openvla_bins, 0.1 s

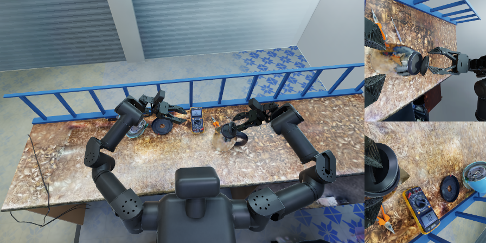R 299 15 1169, -67 26 69, 23 -82 53, 49. L 19 -24 1111, 90 27 34, -4 83 -55, 40. Camera 1226, -3 -56 -83

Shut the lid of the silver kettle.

127 128 129 128 130 127 134 128 128 128 128 128 128 108
